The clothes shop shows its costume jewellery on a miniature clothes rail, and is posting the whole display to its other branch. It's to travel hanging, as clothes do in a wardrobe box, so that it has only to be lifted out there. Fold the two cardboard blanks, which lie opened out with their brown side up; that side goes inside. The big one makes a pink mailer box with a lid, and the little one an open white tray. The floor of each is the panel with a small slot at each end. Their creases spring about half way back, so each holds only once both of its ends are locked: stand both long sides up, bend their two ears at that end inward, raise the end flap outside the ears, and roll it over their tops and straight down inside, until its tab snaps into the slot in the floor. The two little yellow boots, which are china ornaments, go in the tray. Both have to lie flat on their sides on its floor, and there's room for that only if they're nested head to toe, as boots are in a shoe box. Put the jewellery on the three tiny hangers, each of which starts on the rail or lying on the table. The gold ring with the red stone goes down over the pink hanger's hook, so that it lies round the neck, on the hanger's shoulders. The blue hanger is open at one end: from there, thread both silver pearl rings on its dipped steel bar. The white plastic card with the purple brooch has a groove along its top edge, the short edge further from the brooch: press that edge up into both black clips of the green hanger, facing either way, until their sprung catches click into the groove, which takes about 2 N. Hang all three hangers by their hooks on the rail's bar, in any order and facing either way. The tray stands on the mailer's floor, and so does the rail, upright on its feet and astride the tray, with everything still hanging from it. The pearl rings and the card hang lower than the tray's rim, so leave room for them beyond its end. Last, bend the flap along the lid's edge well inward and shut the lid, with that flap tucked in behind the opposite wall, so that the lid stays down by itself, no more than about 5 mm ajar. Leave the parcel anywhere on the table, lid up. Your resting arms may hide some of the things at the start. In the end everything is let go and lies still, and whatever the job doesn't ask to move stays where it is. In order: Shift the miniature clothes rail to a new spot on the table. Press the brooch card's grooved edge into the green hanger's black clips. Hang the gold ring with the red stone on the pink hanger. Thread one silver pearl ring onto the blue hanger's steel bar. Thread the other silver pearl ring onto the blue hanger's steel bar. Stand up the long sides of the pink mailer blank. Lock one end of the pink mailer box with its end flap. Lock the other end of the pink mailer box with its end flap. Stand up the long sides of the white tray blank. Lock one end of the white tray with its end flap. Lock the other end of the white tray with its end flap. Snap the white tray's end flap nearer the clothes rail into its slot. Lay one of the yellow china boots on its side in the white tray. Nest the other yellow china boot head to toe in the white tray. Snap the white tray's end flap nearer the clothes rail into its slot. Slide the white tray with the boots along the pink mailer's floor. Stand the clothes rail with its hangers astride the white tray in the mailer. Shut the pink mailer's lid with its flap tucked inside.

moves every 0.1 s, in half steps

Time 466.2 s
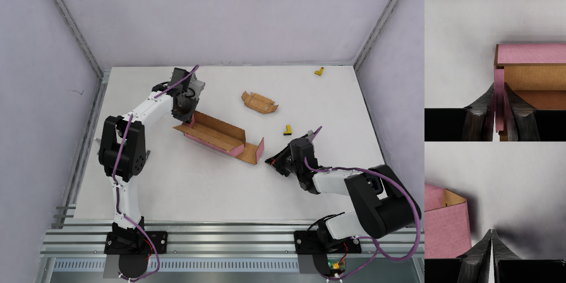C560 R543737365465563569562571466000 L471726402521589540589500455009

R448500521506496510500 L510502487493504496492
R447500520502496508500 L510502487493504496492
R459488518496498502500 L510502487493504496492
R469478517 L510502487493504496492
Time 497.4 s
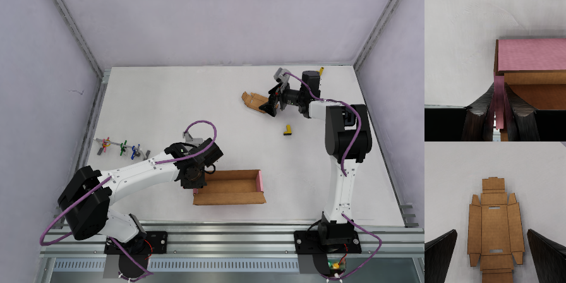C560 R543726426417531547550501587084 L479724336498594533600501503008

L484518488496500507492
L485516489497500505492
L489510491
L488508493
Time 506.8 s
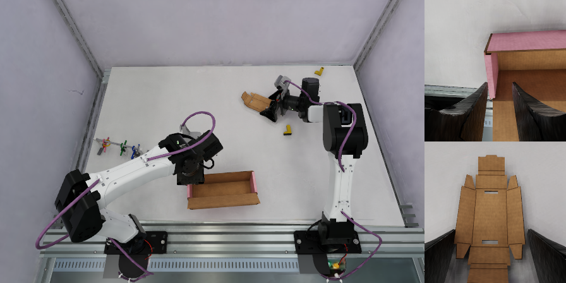C560 R545735426416530545547500588081 L477713334495595532600504503029

R499508495497500501460
R502510497497500501460
R504512498497500501487
R503508502499502502492
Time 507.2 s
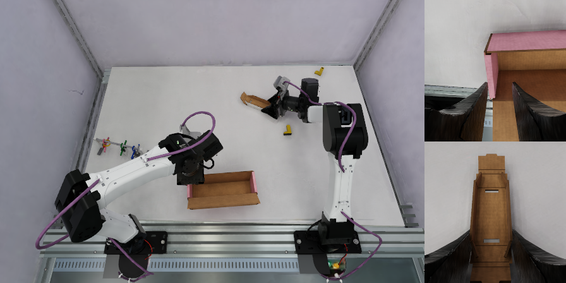C560 R544735426416530544547500588045 L477713334495595532600504503029

R503508502499502502492
R503506502499502502492
R503506502
R503506502
R503506502
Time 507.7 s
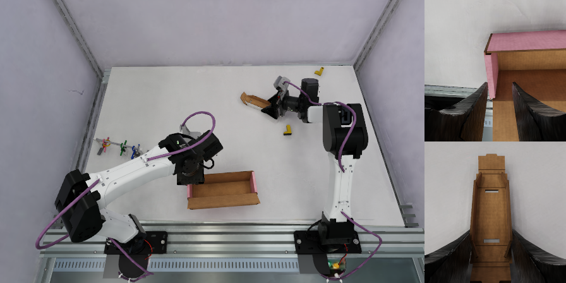C560 R544735426416530545547500588045 L477713334495595532600504503029

R503506502
R503506502
R502506501
R500506500
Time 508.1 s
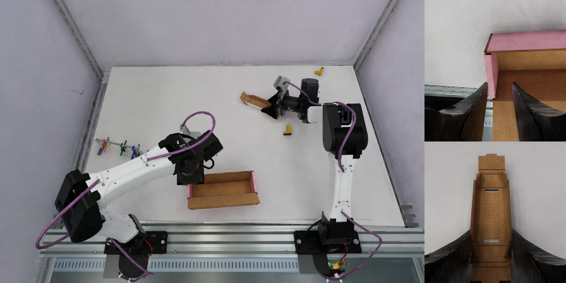C560 R544735426416529545547500588045 L477713334495595532600504503029

R500506500
R500506500
R500506500
R501506498
R501506498
R501506498
R501506498
R501484498
R501462498
R501442498
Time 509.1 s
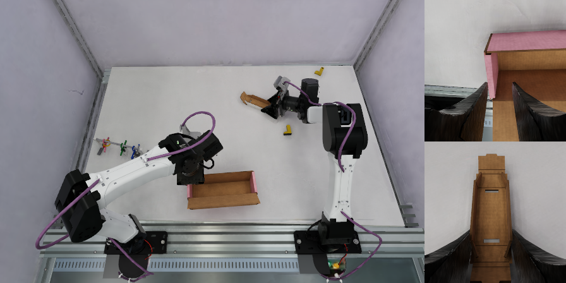C560 R544735426416529545547500588045 L477713334495595532600504503029

R500420500
R500420500
R499424502
R481428482509492501490
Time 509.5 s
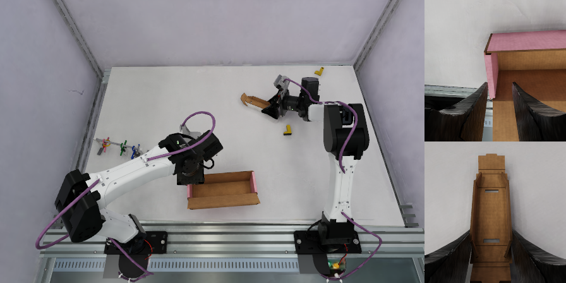C560 R544735424416533543547506588045 L477713334495595532600504503029

R462432462512486500490
R460432458513486501490
R447434444513480501490
R439436439515478502490
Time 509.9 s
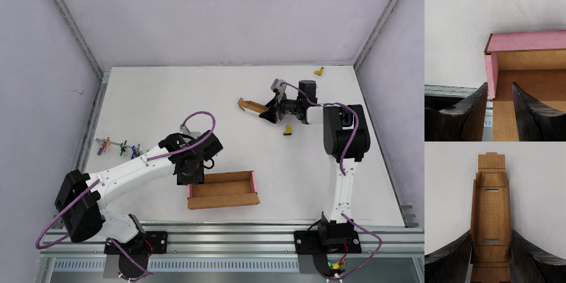C560 R540735417415535539544507590044 L477713334495595532600504503029

R447436448517480503490
R445436440516478505490
R442436436518476506490
R451436446518478506490
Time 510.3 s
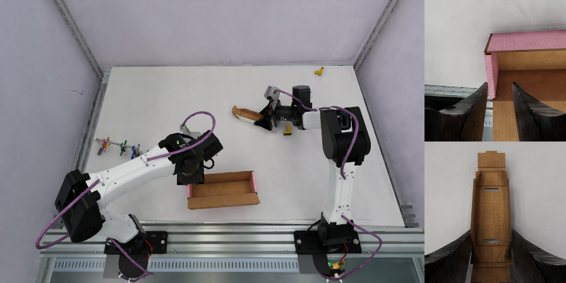C560 R534735408413536533538507592044 L477713334495595532600504503029

R444438437517474507490
R440440432518472508490
R449440440516474509490
R445442431516474509490
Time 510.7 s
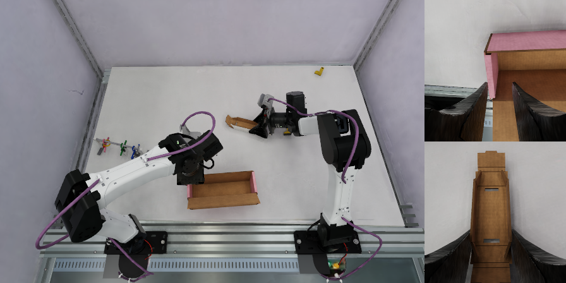C560 R528735399410536526530507595044 L477713334495595532600504503029

R443444427516472509490
R451444437516476509490
R446446429515474511490
R447446425515472511490
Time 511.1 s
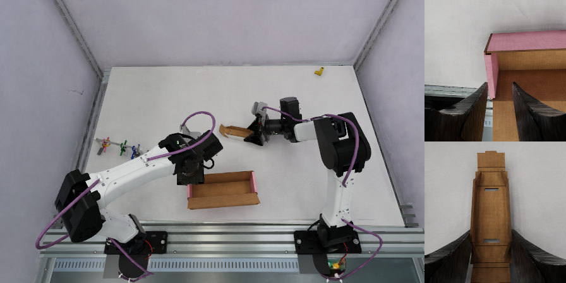C560 R523735391409536519523506597044 L477713334495595532600504503029

R455448434515476511490
R454448429512474512490
R456450433512476512490
R458450434510476511490
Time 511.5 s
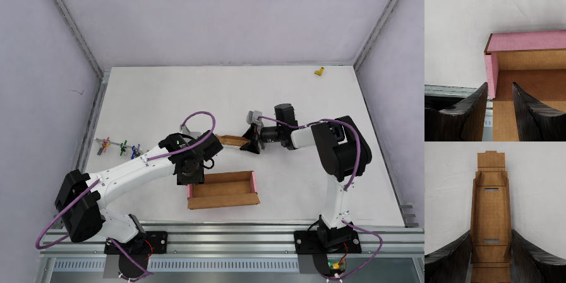C560 R518735380407535511514505599044 L477713334495595532600504503029

R465450449510480511490
R470450457510482511490
R474452462509484512490
R475452460507484511490
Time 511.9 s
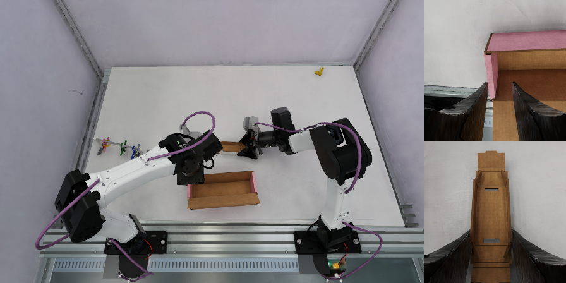C560 R515735374407535507509504600044 L477713334495595532600504503029

R474452462507484511490
R474452466507484511490
R477452468507486511490
R479452469507486511490
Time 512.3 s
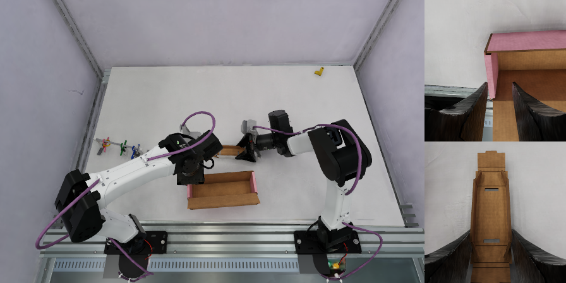C560 R513735371406535504505504600044 L477713334495595532600504503029

R479452469507486511490
R479454472507488511490
R482454476506488510490
R483454481506490510490
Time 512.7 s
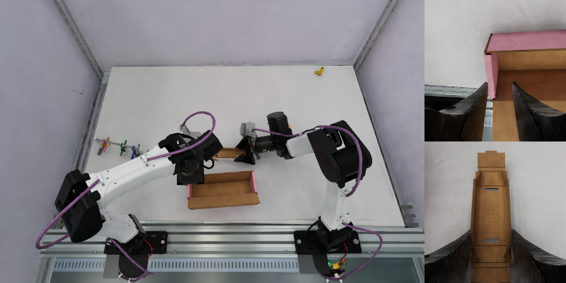C560 R512735369406534502503504600044 L477713334495595532600504503029

R486454485506490510490
R487454486506492510490
R487454486506492510490
R487454486506492510490
R487454490507492511490
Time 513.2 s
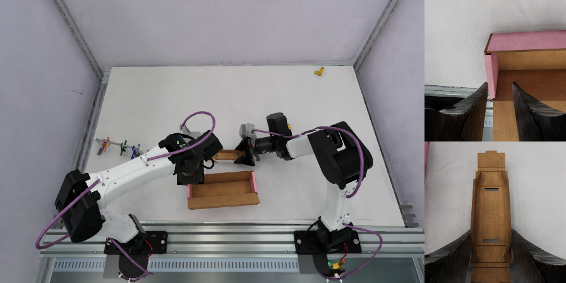C560 R512735367406534500502505600044 L477713334495595532600504503029

R490458501508494510490
R493468508509496508490
R497482510507498504490
R498492511
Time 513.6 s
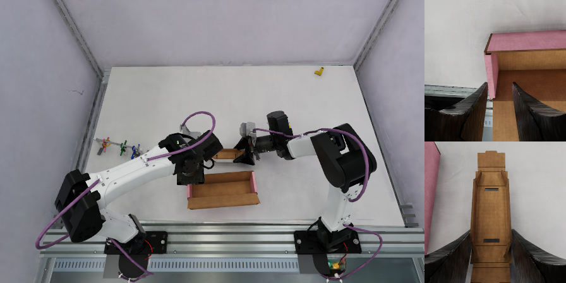C560 R510730365405531498499504600044 L477713334495595532600504503029

R498494511
R498494511
R498494511
R498496511
R498496511
R499498506
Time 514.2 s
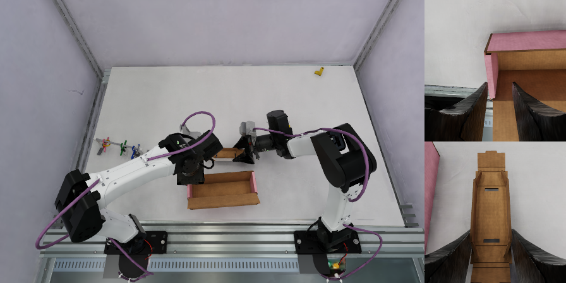C560 R510729366405530498498503600044 L477713334495595532600504503029

R500500504
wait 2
R501512503
R501522503
R500522500
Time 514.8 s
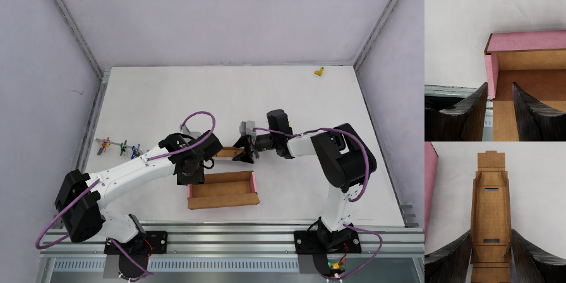C560 R510728367404529498498500600044 L477713334495595532600504503029

R501530498
R503538495
R503544495495502497490
R505542491493502496490
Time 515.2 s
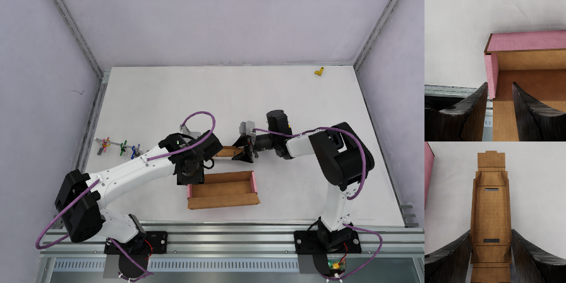C560 R509729368404529499498498600044 L477713334495595532600504503029

R505540491493502496490
R506540490493502496490
R507542488491502495490
R508546486491502495490
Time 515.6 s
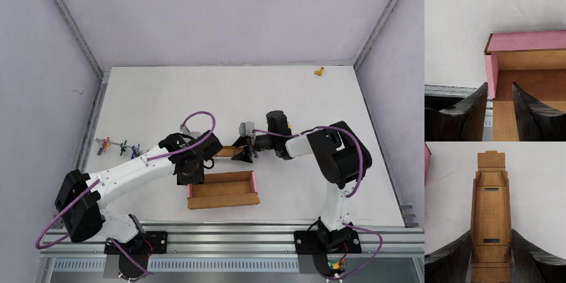C560 R509731369404528499498497600044 L477713334495595532600504503029

R508542486491502495490
R508538486491502495490
R509536484490502494490
R510536483490502494490
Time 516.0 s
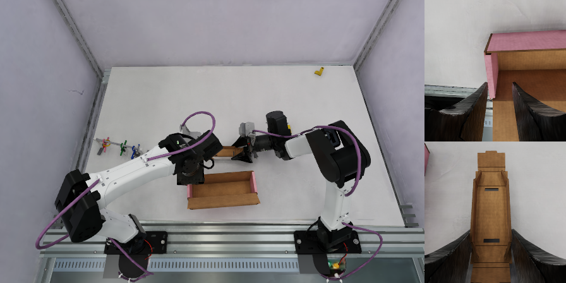C560 R509731369404528499498497600044 L477713334495595532600504503029

R510536483490502494490
R510536483490502494490
R509532484491502495490
R507522492493502496490
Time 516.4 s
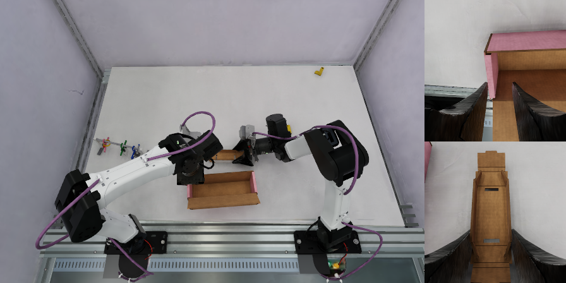C560 R510735367404530498498500600044 L477713334495595532600504503029

R503508499
R502506501
R501506498
R503506499
R502506501
R502506501
R503506499
R502506501
R502506501
R501506498
R501506498
R501504498 L511482520495526493506
R501504498 L522464538488552484506
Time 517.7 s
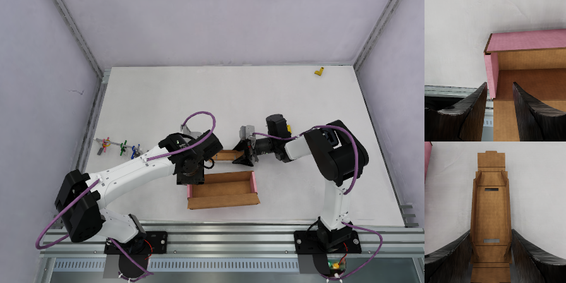C560 R510735367404529498498500600044 L477712335497595531600504499032

R501504498 L534452552483576478510
R501504498 L541450561480588475507
R501504498 L545466554487598471510
R501504498 L543480549493602468506
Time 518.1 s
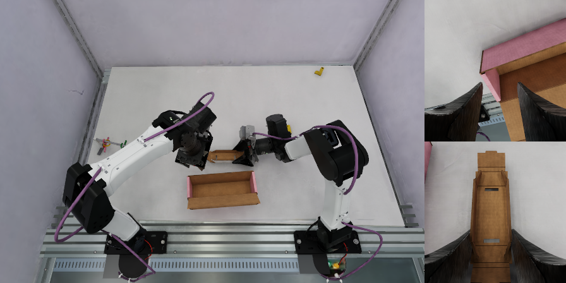C560 R510735367404529498498500600044 L481705345513596524596494472041

R501504498 L541496545502602464508
R501504498 L548502553511602458505
R501504498 L552510561519600451508
R501504498 L557514566526600448505
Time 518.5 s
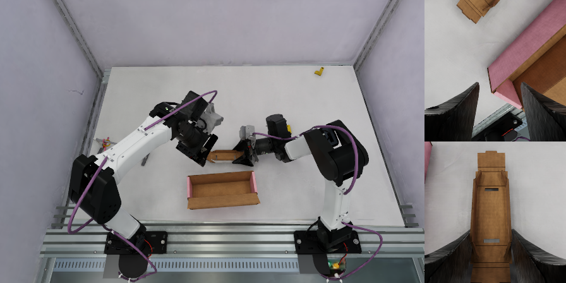C560 R510735367404529498498500600044 L484708352536593511570481431051

R503504499 L556518567537594445500
R503504499 L555522565545592443500
R501504498 L552530561550588441500
R501504498 L550534562552586442500
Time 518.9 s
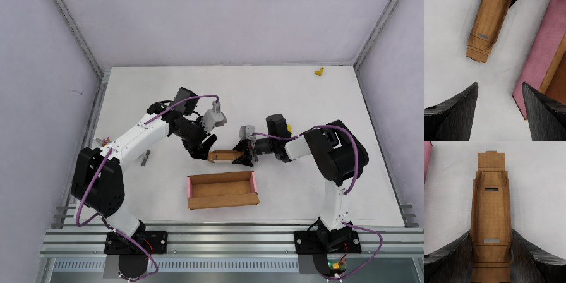C560 R510735367404529498498500600044 L487711360555583508540482410053

R501504498 L548542553548572449500
L542548543541560454500
L536558526530542464500
L529566514521530473500
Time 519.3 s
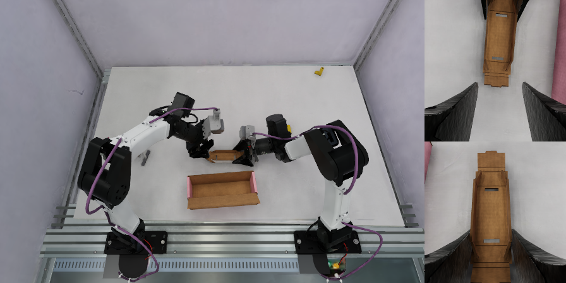C560 R510735367404529498498500600044 L491722367569572503510495401053

R501504498 L523544509513518478500
L520520505508512482500
L518498506508510482500
L515492502506508482500
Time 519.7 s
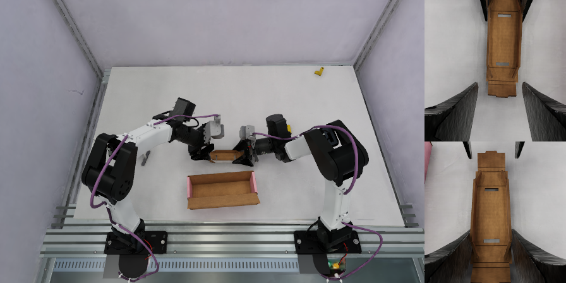C560 R510735367404529498498500600044 L492727368571570504506499400053

L512494495502508485500
L508496493499506486500
L507498492497506489500
L506496494498504492500
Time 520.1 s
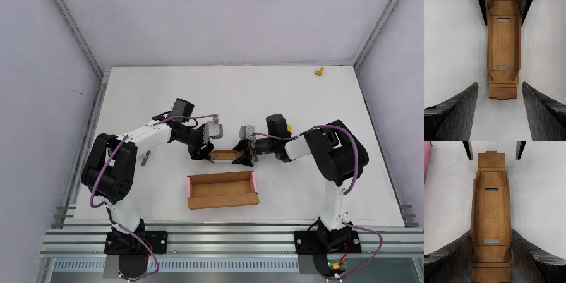C560 R510735367404529498498500600044 L493726368575567503504499400053

R501504498 L506496494499504495500
R501504498 L505500496
hold
hold
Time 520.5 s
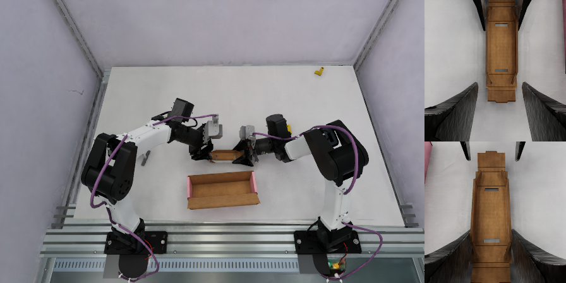C560 R510735367404529498498500600044 L493726367576565502503499400053

hold
hold
R503504499
hold
R503504499
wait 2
R501504498
L499500497
L499500495501500503500
L498500492
L498498492
L499496495
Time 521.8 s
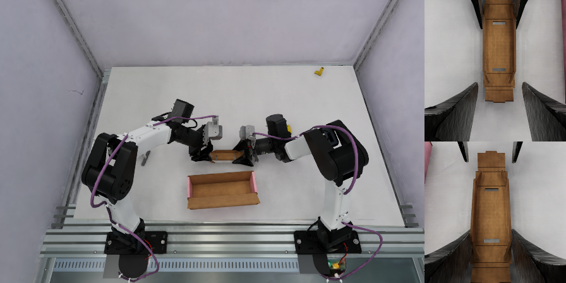C560 R510735367404529498498500600044 L493727367576565501503498400053

L499494497
L499494497
L499494497
L500494500
L500492500
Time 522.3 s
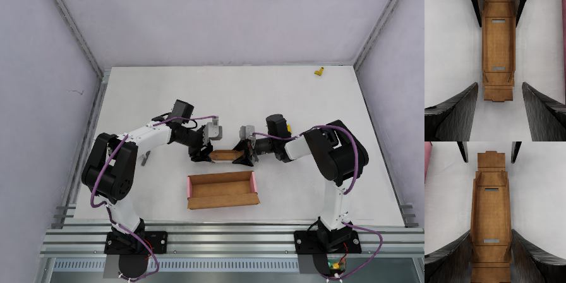C560 R510735367404529498498500600044 L493727367575566501503498400053

L499490502
L500490500
L501494498
hold
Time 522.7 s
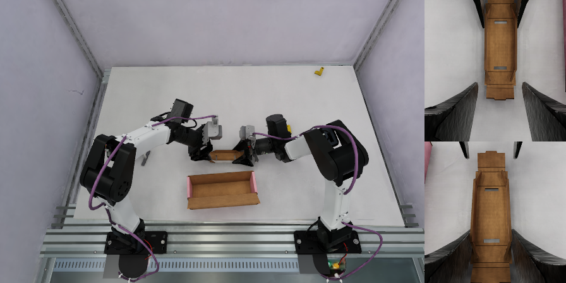C560 R510735367404529498498500600044 L493726367576565502503500400053

R501504498
R501504498
hold
R501504498498500496490 L501506498
R501504498500500493490 L501508498500502500500
R501504498499500490490 L500512500
R499502502501500487490 L502514501500504500500
R500502500501502487490 L505526503
